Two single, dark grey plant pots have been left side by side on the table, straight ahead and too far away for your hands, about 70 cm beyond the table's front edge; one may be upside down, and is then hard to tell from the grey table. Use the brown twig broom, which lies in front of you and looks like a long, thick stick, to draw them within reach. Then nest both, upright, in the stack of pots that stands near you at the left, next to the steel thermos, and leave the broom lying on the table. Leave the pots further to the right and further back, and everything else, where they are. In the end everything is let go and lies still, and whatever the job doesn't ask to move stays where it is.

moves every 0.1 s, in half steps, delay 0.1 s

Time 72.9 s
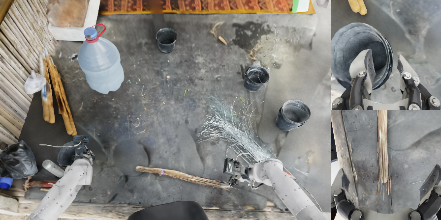C562 R563801321426565515528510595125e625721244 L397791349479575563597522506045e374724242

L547394497503500501525
L564394495504504499540
L571402490506504501540
L559422491506502501540e504504517
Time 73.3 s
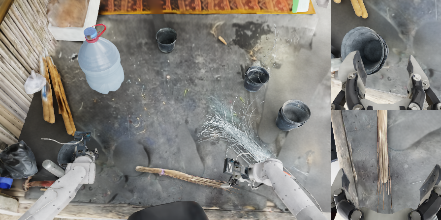C562 R563801321426565515528510595125e625721244 L408773346479574563597523506098e372720244

L550440495504502499534e507512514
L528466502503500498521
L511482509504502499509
L503492505
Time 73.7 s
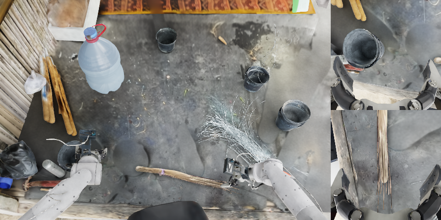C562 R563801321426565515528510595125e625721244 L412768345479574564597523506125e373720246

L503494505
L502494506
L501494504
L501494504
L501496504
L499496503
hold
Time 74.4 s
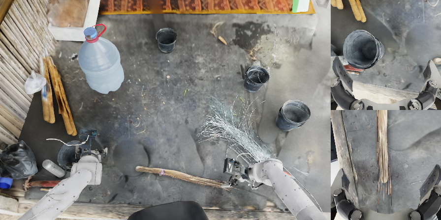C562 R563801321426565515528510595125e625721244 L413767345479573565597523505126e373720246

hold
hold
hold
hold
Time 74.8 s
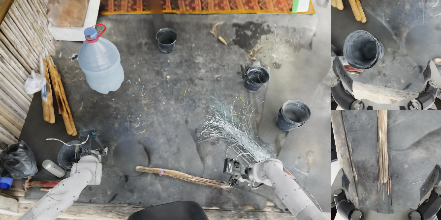C562 R563801321426565515528510595125e625721244 L413767345479573565597523505126e373720246

hold
hold
hold
hold
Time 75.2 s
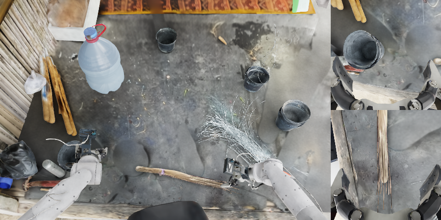C562 R563801321426565515528510595125e625721244 L413767345479573565597522505126e373720246

hold
hold
hold
hold
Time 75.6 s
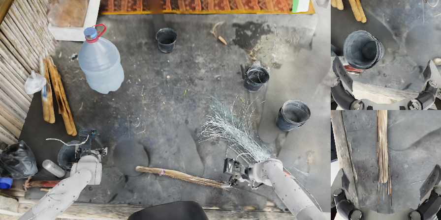C562 R563801321426565515528510595125e625721244 L413767345479573565597523505126e373720246

done
